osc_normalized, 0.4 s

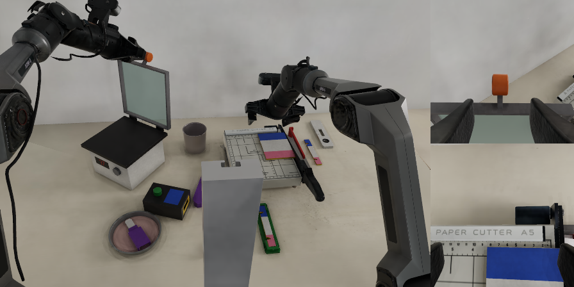R 559 -200 55, 48 12 -87, 2 -99 -13, 96. L 555 151 280, 68 -50 -54, -59 -81 0, 45. Camera -227 20 603, 78 -7 -62, -9 -100 0

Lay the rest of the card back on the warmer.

[0.064, -0.001, -0.185, 0.005, 0.004, -0.004, -0.94, 0.000, 0.000, 0.000, 0.000, 0.000, 0.000, 0.09]
